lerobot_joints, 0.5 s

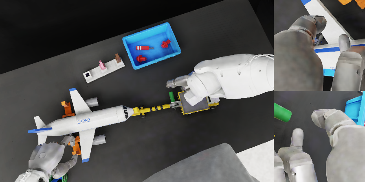R joints 107 -33 -56 94 38 -31 -20, 414 -134 52, 12 76 -64, 11 63 77, 24, tips -42 -82 195, -37 -112 194, -19 -80 96, 0 -82 92, 20 -87 81. L joints 34 -87 21 113 -105 -8 1, 313 267 101, -5 -34 -94, 100 -8 -3, 28, tips -43 82 196, -41 117 196, -17 78 100, 1 80 93, 21 83 84. Camera 256 60 998, 19 -7 -98, -35 -94 0
{"right_j1.pos": 106.8, "right_j2.pos": -32.9, "right_j3.pos": -56.4, "right_j4.pos": 94.3, "right_j5.pos": 37.7, "right_j6.pos": -31.2, "right_j7.pos": -19.7, "right_grip.pos": 25, "right_thumb_x.pos": -41.7, "right_thumb_y.pos": -82.4, "right_thumb_z.pos": 194.6, "right_index_x.pos": -37.4, "right_index_y.pos": -111.8, "right_index_z.pos": 193.7, "right_middle_x.pos": -19.2, "right_middle_y.pos": -79.8, "right_middle_z.pos": 96.3, "right_ring_x.pos": 0.2, "right_ring_y.pos": -82.1, "right_ring_z.pos": 92.4, "right_little_x.pos": 20.0, "right_little_y.pos": -87.4, "right_little_z.pos": 80.9, "left_j1.pos": 34.3, "left_j2.pos": -87.4, "left_j3.pos": 21.1, "left_j4.pos": 113.0, "left_j5.pos": -104.9, "left_j6.pos": -7.5, "left_j7.pos": 0.6, "left_grip.pos": 29, "left_thumb_x.pos": -43.3, "left_thumb_y.pos": 81.8, "left_thumb_z.pos": 195.6, "left_index_x.pos": -40.6, "left_index_y.pos": 116.6, "left_index_z.pos": 196.2, "left_middle_x.pos": -16.8, "left_middle_y.pos": 78.5, "left_middle_z.pos": 100.1, "left_ring_x.pos": 1.1, "left_ring_y.pos": 79.7, "left_ring_z.pos": 92.8, "left_little_x.pos": 20.9, "left_little_y.pos": 82.5, "left_little_z.pos": 84.4}

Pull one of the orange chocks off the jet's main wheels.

{"right_j1.pos": 106.8, "right_j2.pos": -32.9, "right_j3.pos": -56.4, "right_j4.pos": 94.3, "right_j5.pos": 37.7, "right_j6.pos": -31.2, "right_j7.pos": -19.7, "right_grip.pos": 28, "right_thumb_x.pos": -41.3, "right_thumb_y.pos": -83.2, "right_thumb_z.pos": 194.3, "right_index_x.pos": -37.1, "right_index_y.pos": -110.9, "right_index_z.pos": 193.4, "right_middle_x.pos": -19.2, "right_middle_y.pos": -79.8, "right_middle_z.pos": 96.3, "right_ring_x.pos": 0.2, "right_ring_y.pos": -82.1, "right_ring_z.pos": 92.4, "right_little_x.pos": 20.0, "right_little_y.pos": -87.5, "right_little_z.pos": 80.8, "left_j1.pos": 33.4, "left_j2.pos": -87.0, "left_j3.pos": 20.2, "left_j4.pos": 111.1, "left_j5.pos": -104.8, "left_j6.pos": -10.4, "left_j7.pos": 1.8, "left_grip.pos": 32, "left_thumb_x.pos": -42.9, "left_thumb_y.pos": 82.6, "left_thumb_z.pos": 195.3, "left_index_x.pos": -40.6, "left_index_y.pos": 116.6, "left_index_z.pos": 196.2, "left_middle_x.pos": -16.7, "left_middle_y.pos": 78.4, "left_middle_z.pos": 100.2, "left_ring_x.pos": 1.1, "left_ring_y.pos": 79.7, "left_ring_z.pos": 92.8, "left_little_x.pos": 20.8, "left_little_y.pos": 82.5, "left_little_z.pos": 84.4}
